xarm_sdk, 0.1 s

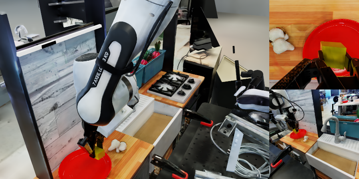R 572 151 88, 2 0 -100, -6 100 0, 38. Camera 152 563 656, 47 -73 -50, -84 -54 0
arm.set_servo_cartesian([571.7, 151.4, 87.5, 180.0, 1.3, -176.7])
arm.set_gripper_position(366)

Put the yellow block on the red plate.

arm.set_servo_cartesian([592.8, 176.7, 70.8, 180.0, 0.1, -182.8])
arm.set_gripper_position(2)
